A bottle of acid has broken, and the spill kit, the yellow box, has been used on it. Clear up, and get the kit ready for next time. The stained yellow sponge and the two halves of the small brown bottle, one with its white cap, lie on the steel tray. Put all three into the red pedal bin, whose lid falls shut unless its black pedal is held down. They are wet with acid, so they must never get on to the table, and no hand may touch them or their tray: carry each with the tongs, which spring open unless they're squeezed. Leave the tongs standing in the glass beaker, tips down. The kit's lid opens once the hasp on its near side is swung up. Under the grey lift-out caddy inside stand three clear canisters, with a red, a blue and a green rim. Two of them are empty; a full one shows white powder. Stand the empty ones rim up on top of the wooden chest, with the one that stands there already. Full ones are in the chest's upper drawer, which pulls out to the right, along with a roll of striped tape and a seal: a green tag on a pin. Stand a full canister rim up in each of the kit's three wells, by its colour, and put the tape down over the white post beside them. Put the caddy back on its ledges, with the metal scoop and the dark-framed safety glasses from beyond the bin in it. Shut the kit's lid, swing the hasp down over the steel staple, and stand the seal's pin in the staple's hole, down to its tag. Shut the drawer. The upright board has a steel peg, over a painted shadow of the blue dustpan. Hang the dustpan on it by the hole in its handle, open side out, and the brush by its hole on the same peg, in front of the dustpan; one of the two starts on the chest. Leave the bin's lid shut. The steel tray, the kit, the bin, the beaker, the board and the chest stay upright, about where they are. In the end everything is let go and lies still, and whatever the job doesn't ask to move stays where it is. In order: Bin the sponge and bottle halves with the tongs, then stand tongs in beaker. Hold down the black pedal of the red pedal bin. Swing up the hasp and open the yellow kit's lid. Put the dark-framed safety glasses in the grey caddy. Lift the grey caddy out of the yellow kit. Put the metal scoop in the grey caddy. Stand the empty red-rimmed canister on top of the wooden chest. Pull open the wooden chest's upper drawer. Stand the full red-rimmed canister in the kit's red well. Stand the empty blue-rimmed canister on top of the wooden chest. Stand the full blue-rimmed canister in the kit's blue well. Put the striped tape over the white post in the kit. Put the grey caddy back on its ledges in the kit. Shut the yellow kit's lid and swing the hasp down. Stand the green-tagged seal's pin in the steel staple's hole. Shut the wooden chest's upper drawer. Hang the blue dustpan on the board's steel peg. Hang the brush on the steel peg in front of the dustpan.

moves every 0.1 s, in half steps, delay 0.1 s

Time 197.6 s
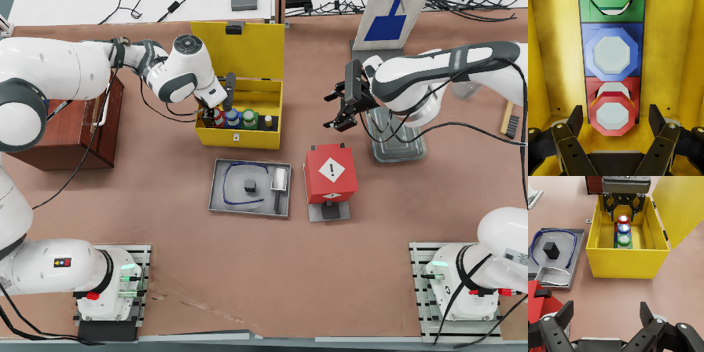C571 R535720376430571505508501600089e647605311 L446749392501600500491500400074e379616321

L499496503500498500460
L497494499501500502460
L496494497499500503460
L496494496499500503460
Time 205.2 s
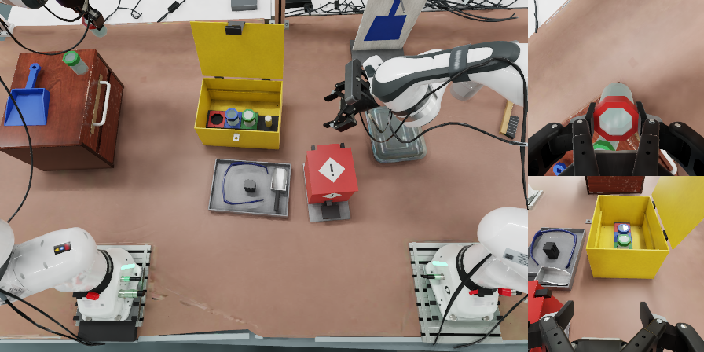C571 R535720376430571505508501600089e647605311 L367679431489597523581522446046e365598298

L417514513486470485490
L418516510486468485490
L420516509486470485490
L418516510486470485490
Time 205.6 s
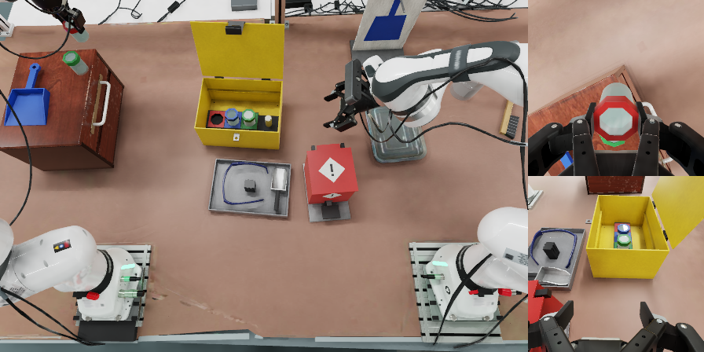C571 R535720376430571505508501600089e647605311 L352679427491599514591514461046e362599299

L415516509485468483490
L429516514488474486490
L432522516488476486490
L437530516488476486490
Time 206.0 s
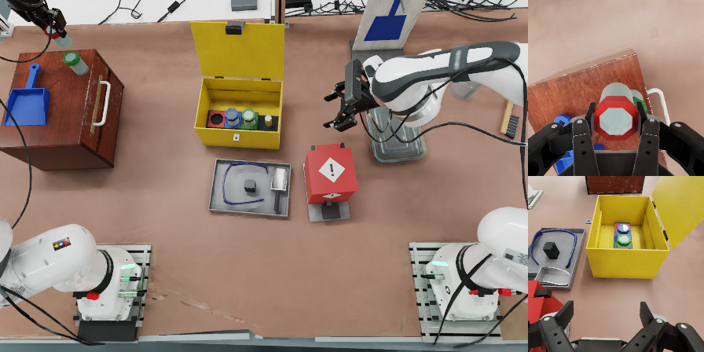C571 R535720376430571505508501600089e647605311 L341680424494600507596508473046e358600301

L446544518489480488490
L455558523493484490490
L473566527494490492490
L486566530496494493490
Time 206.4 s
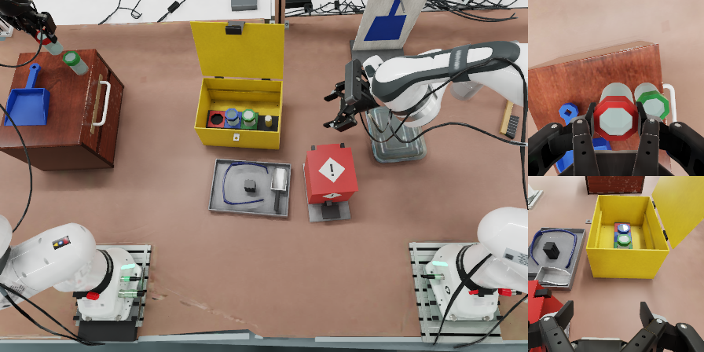C571 R535720376430571505508501600089e647605311 L333684421497600501599503483046e355603304

L494556532499498494490
L495548534
L495544534
L496542531
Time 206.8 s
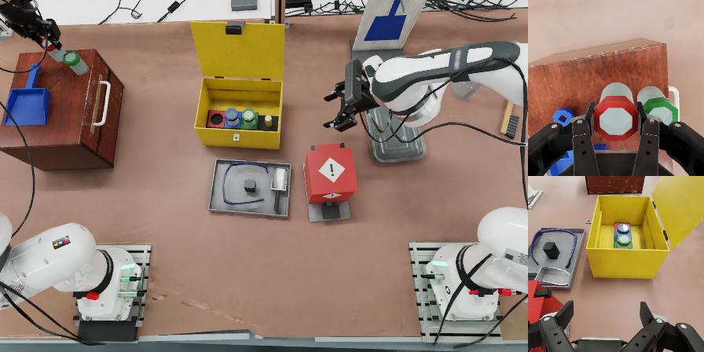C571 R535720376430571505508501600089e647605311 L332691422499600499599501485046e353605306

L495542530
L496542527
L495540525
L495538525
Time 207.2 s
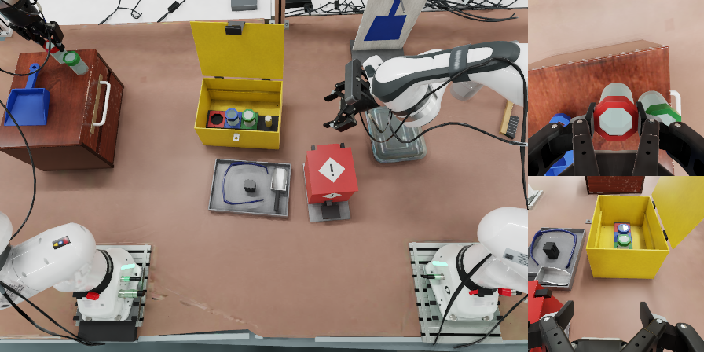C571 R535720376430571505508501600089e647605311 L333694422499600499599501485046e353605307

L493538526
L493532526
L493528526
L493524526
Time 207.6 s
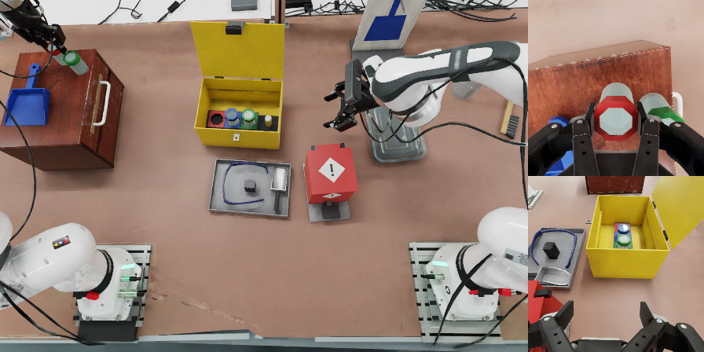C571 R535720376430571505508501600089e647605311 L333696422499600499599501485046e353606307

L493524526
L494520523
L494514519
L495504516
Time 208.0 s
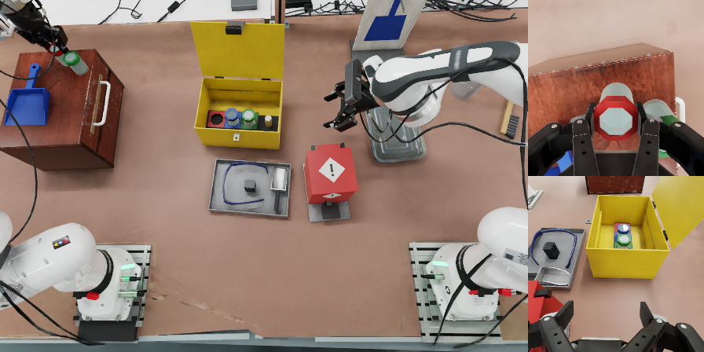C571 R535720376430571505508501600089e647605311 L332698424500600500599500485046e352606308

L496496511
L498496505
L499496503
hold
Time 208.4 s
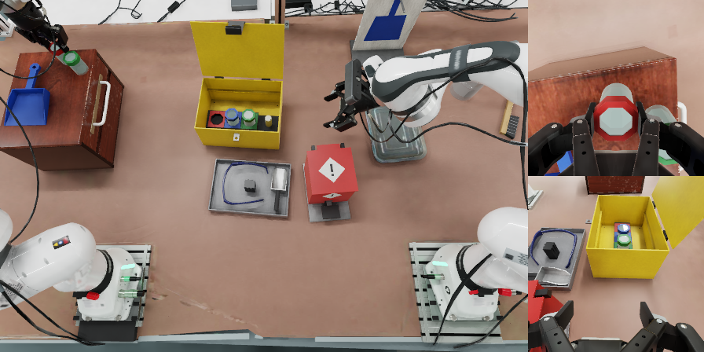C571 R535720376430571505508501600089e647605311 L332699425500600501599500486046e352607309

hold
hold
L501498497
L500500496
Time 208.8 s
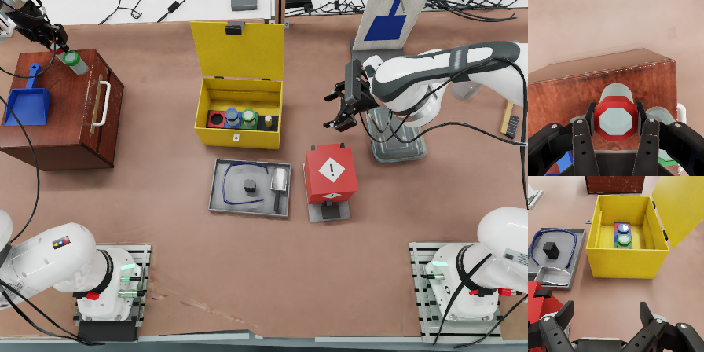C571 R535720376430571505508501600089e647605311 L332698426501600501599500486046e352608310

L498500496
hold
hold
hold
